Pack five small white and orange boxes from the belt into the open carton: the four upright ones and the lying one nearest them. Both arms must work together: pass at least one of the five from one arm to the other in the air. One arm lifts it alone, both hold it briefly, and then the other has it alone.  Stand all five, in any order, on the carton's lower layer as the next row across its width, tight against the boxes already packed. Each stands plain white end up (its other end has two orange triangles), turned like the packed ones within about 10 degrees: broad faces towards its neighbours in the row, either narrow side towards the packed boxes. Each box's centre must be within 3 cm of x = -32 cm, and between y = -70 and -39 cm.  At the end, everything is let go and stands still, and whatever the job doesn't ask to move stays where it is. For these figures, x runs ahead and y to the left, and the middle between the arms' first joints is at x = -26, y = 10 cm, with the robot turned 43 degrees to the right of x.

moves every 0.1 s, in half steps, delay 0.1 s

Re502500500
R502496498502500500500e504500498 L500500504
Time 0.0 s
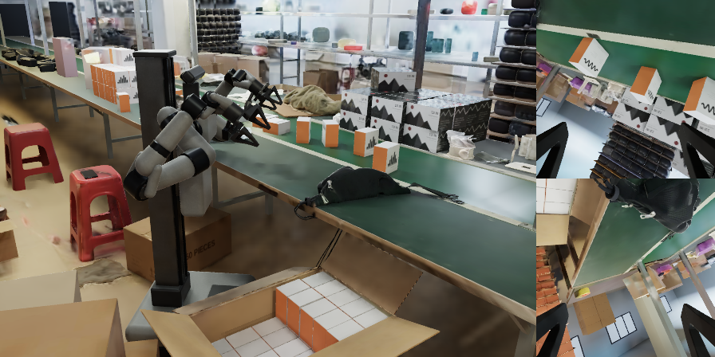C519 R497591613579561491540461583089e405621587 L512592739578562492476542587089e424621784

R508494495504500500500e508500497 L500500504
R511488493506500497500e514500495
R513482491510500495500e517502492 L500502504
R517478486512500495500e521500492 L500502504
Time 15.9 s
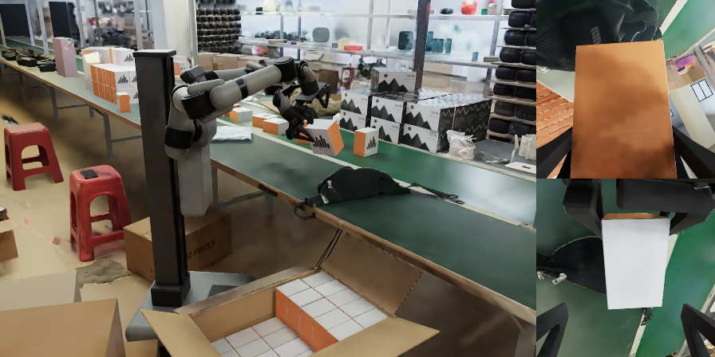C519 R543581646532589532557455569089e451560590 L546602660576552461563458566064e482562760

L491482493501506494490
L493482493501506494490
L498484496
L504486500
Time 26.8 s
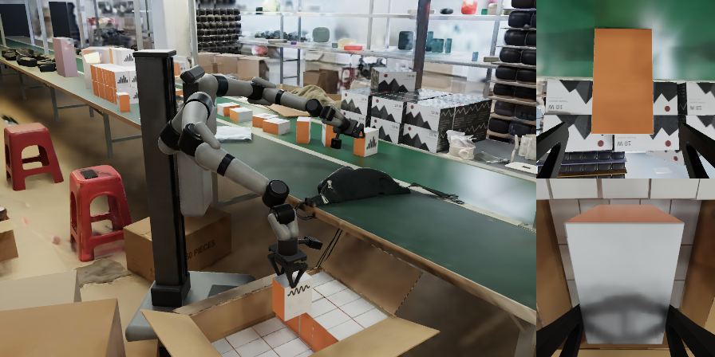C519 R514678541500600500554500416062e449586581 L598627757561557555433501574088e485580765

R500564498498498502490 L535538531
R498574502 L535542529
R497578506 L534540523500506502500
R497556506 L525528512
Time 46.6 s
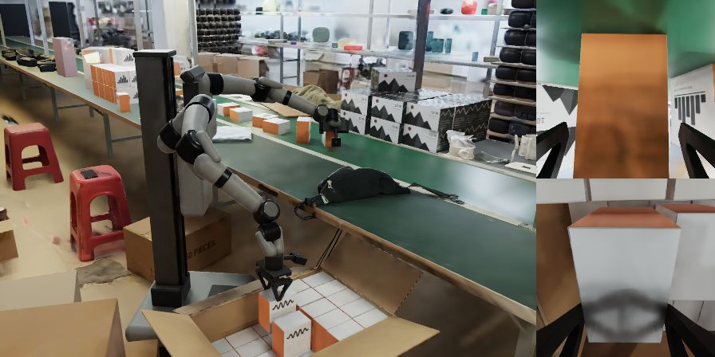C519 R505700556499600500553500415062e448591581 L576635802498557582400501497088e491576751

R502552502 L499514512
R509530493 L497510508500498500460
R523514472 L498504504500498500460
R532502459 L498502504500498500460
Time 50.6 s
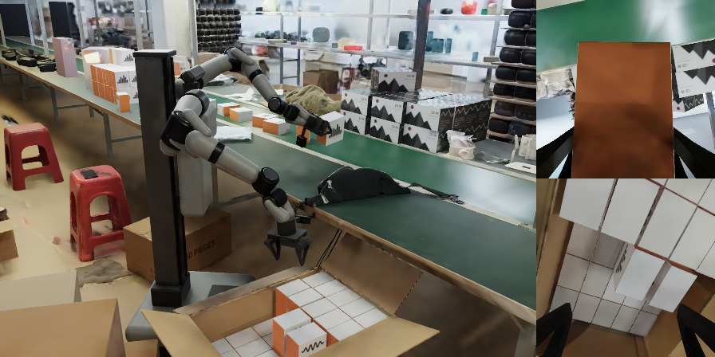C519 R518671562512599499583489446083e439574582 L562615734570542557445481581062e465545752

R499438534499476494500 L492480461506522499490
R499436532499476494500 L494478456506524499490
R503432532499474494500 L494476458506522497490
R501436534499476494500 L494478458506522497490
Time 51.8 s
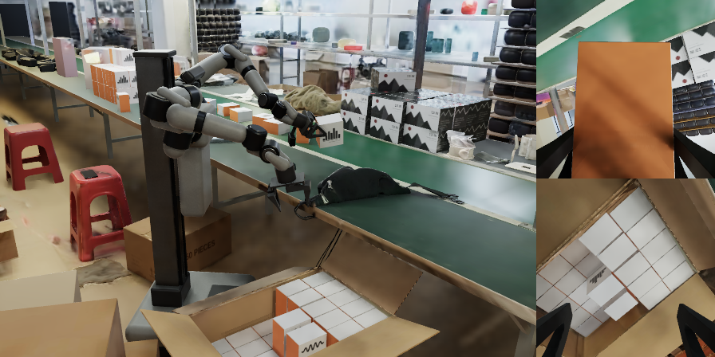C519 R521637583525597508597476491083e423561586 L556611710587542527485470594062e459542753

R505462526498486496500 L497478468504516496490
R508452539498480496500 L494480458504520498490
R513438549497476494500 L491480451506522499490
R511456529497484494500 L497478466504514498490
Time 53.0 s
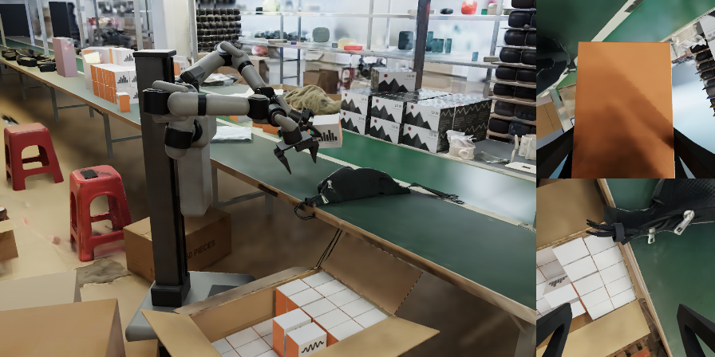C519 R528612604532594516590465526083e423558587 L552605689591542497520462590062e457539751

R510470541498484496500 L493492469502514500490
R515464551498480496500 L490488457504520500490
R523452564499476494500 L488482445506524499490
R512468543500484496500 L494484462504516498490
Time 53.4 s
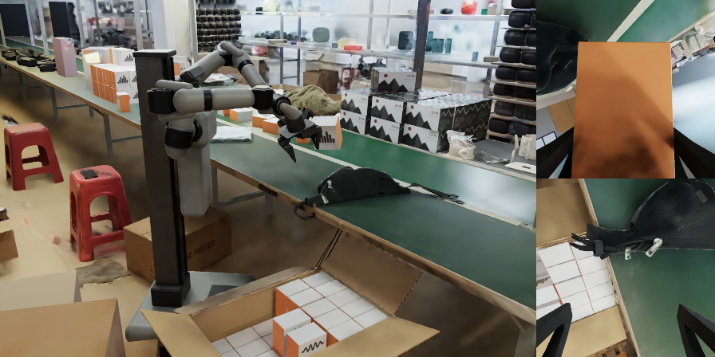C519 R532604614533592519584462538083e427558587 L549604681589544487532461586062e458539750

R512472539500484496500 L496480464504514498490
R517464547498482496500 L495478454504518498490
R522454562499478494500 L492472441504524496490
R514472543500484496500 L494480462504516498490
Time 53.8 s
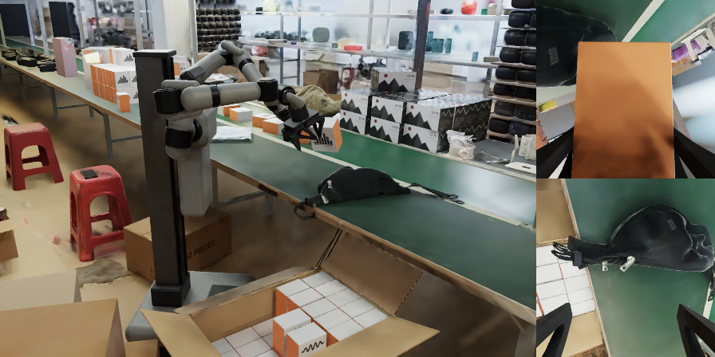C519 R535598623534591523578459548083e432557587 L547603672586546477543459580062e459538747

R514474539500486498500 L495482470504512498490
R517466547498482496500 L496480460504514498490
R520456560499478494500 L493476448504518496490
R512472543498484496500 L494480464502514496490
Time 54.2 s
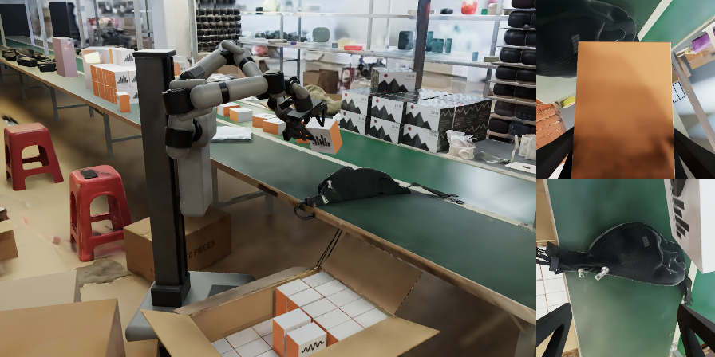C519 R539591632534590527570457557083e438558588 L546602664583547470551457574062e460537745

R511478531498488498500 L498486482502508498490
R511476531498488498500 L501484488
R511474533500488496500 L503482486500504496490
R509480527500490498500 L501486486
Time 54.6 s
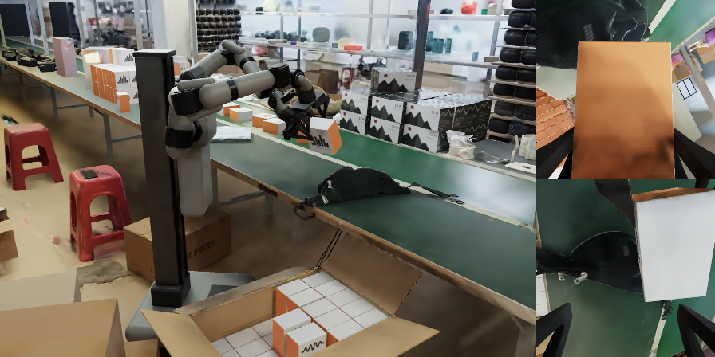C519 R541587639533590529564456563083e444558589 L545601661581548466555457571062e461537743

R508484519498492498500 L501486490500504496490
R506486518498494498500 L501486492
R501490512 L503486494
R501490508500496500500 L503486494
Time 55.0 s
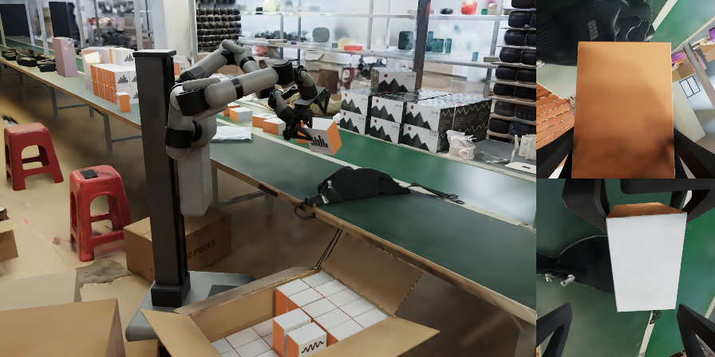C519 R543584643533589531560455566083e447558590 L544601659580548465557456570062e461537743

R503490508500496498500 L503486494
R505490512500494498500 L504486496
R503490514 L504488496
R503490510 L502490498
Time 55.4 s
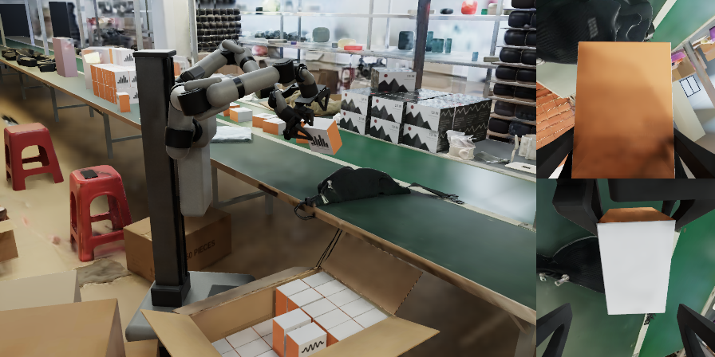C519 R543582645533589532558454567083e448558590 L544600659581547464556456570062e461537743

R502496504 L500492498
R500496502 L500494498
R500496500
R500496500
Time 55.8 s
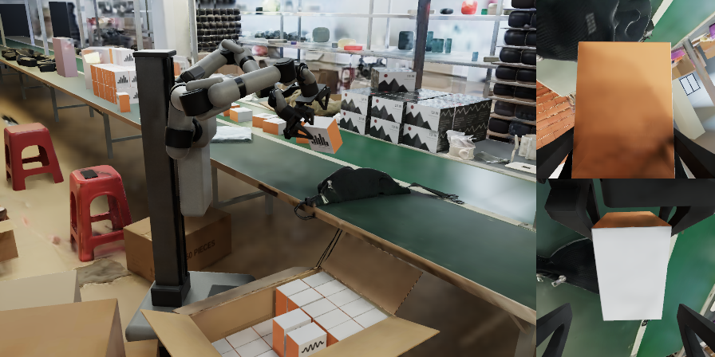C519 R543582646533589532557454568083e449558591 L544599659581547464556456570062e461537743

R500496500
R500496500
hold
hold
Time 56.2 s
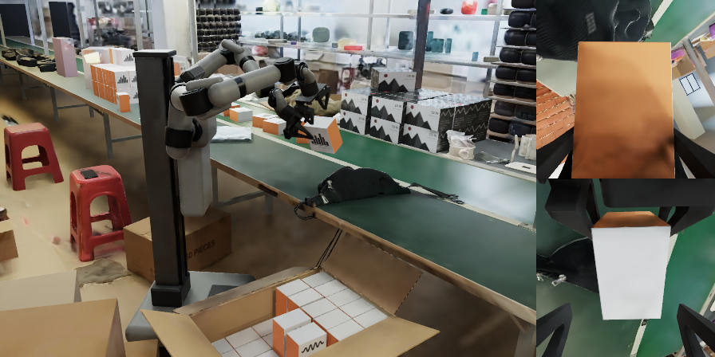C519 R543582646533589532557454568083e450558591 L544599659581546464556456570062e461537743

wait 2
R504504502498498500500
R509510505
R515522511500498498500
R522532514
R522536514500498500500
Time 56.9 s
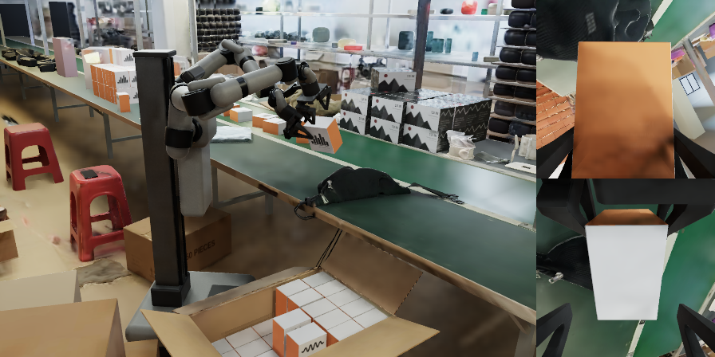C519 R545582647534589530556455570083e451559591 L544599659581546464556456570062e461537743

R518540514
R513536509
R509528507
R505518506502500500460
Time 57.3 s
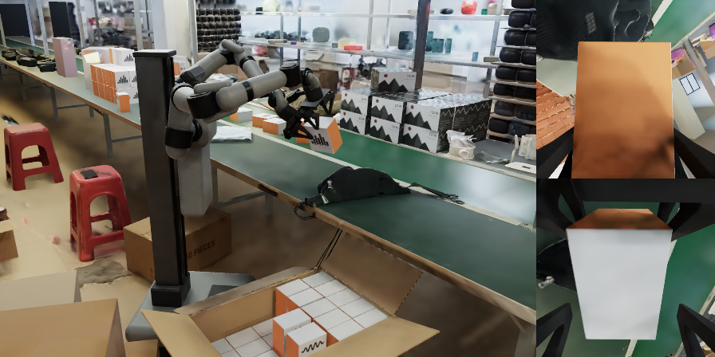C519 R548587649534589530555455571083e454560592 L544599659581546464556456570062e461537743

R502512504502500500460
R502510502502500500460
R500510502502500502460
R500510502502500502460
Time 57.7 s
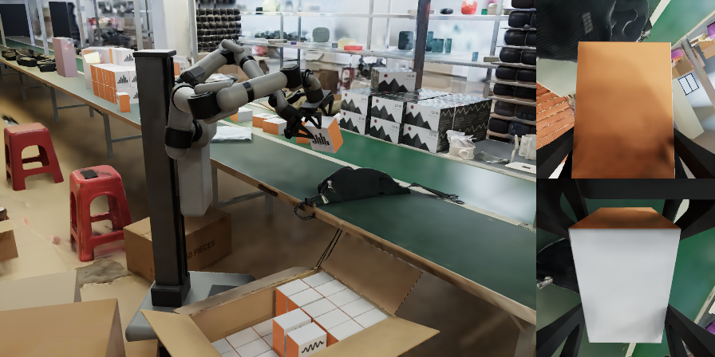C519 R549588649534589530555455570061e455561592 L545599659581546465556455570062e461537743

R500510502502500500460
R502510502
R502508500
R502504498 L498498496500502500514
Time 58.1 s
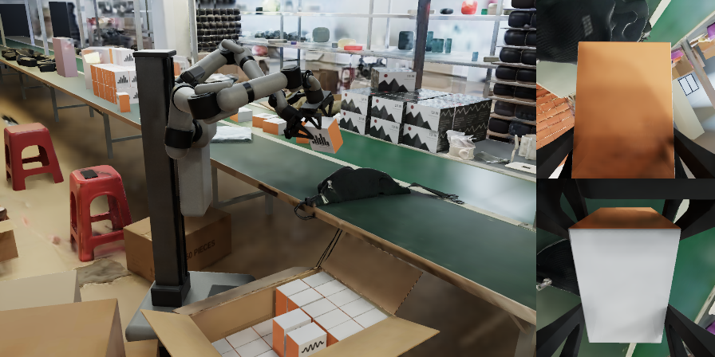C519 R549589649534589531555455570061e455561592 L545599660581547465556455570062e461537743

R502504498 L498498496500502500514
L498498496500502500513
R498494500 L503506506
R498492502 L503510508
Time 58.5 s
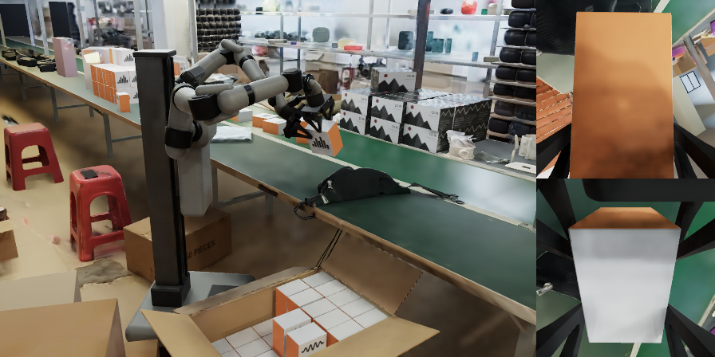C519 R549592649533589532556455569061e455562592 L544598658581545463556456570074e461537743

R498492502 L503508506
R500494500 L502504504
R509490491 L491504511500500502516
R518490484500502500490 L482506520500500502516
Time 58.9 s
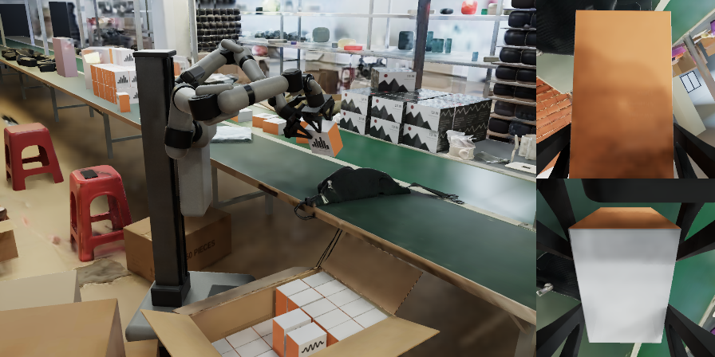C519 R549591649533589532556455569061e455562592 L544598658581546463557456569077e460537743

R522492460500510504490 L472508543500494500509
R518498440501516506490 L474504565498486498500
R515498448500514504490 L482500556496486496500
R489502451501518506490 L498498559494482497500
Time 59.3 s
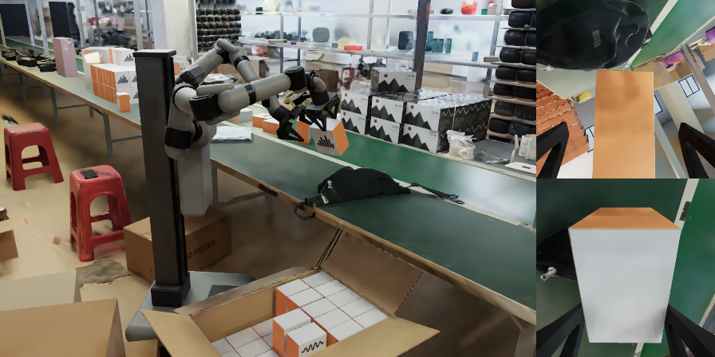C519 R553589642535589529560455566061e455562592 L538601665581547466555456571088e455536748

R466508443501524510490 L505504570492474497500
R459510438501526510490 L507508574492472497500
R458506442501524508490 L507508570494474497500
R454504440501526508490 L507504572492472497500
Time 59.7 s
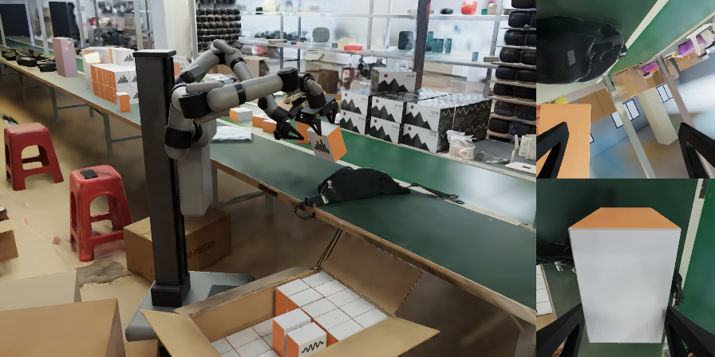C519 R548590632534591525573458555061e447560589 L538603678586544476543458580088e450538753

R458502444501524506490 L505506568492472497500
R458506444503524508490 L505508566492472497500
R456506442503528508490 L505508568492472497500
R460506444501526508490 L504508564494474499500
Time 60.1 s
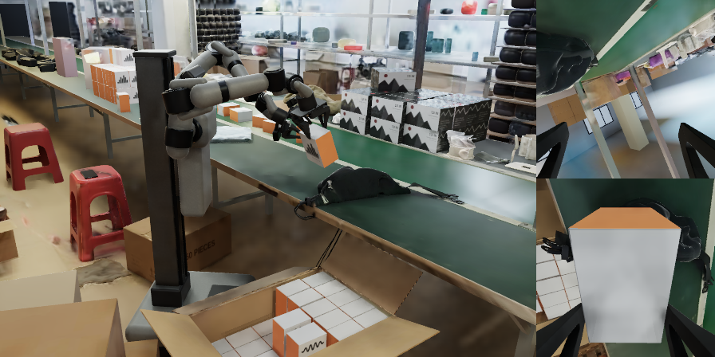C519 R539591621533592520583462541061e436557588 L539605691590542490528462588088e446540757

R460506446501524508490 L502508564494472499500
R456512444503526508490 L503508566492470497500
R459514448501524508490 L502510562492474499500
R461518448501526508490 L502510562492474499500e494518525
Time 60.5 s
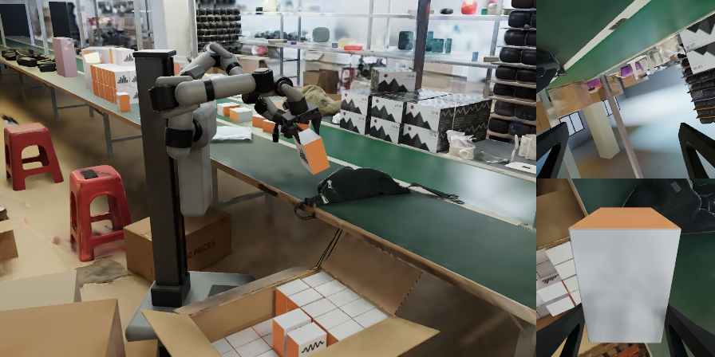C519 R532593610532594515591465525061e427555588 L540607703591541504511466593088e444542761

R459524448503528510490 L503512568492470497500e497520526
R463522453503524508490 L502514560492472499500
R467528453501524508490 L502512558494474499500
R465536453501526510490 L501514564492470499500
